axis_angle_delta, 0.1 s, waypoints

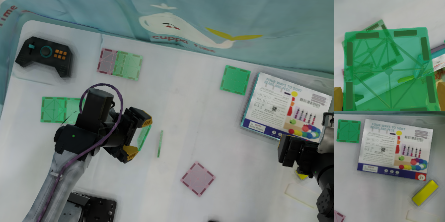R 279 -271 303, 47 0 -89, 3 -100 2, 93. L 228 95 117, 13 -64 -76, 91 -23 35, 74. Camera 220 32 1087, 9 1 -100, 20 -98 1

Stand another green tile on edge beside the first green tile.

right position: 0.0 0.0 0.0
left position: -1.5 -0.3 -0.8; rotation: -0.63 0.56 0.54 17.8; gripper: 6.1
